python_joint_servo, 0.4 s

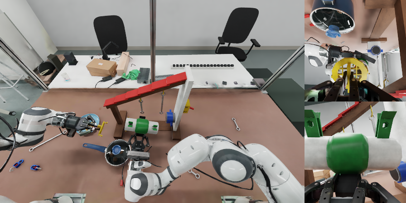R joints 40 65 48 -97 -139 60 144, 403 82 205, 99 -7 15, -4 -97 -22, 40. L joints -17 -3 26 -145 -69 95 -37, 392 328 284, -10 -96 -28, 100 -10 -1, 7. Camera 69 1 930, 63 0 -78, 0 -100 0
right.servo_j([0.701, 1.128, 0.833, -1.685, -2.420, 1.056, 2.519])
right.gripper.move(0.040)
left.servo_j([-0.297, -0.054, 0.448, -2.523, -1.209, 1.656, -0.653])
left.gripper.move(0.007)

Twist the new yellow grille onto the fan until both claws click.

right.gripper.move(0.001)
left.servo_j([-0.350, 0.049, 0.378, -2.515, -1.507, 1.596, -0.629])
left.gripper.move(0.000)
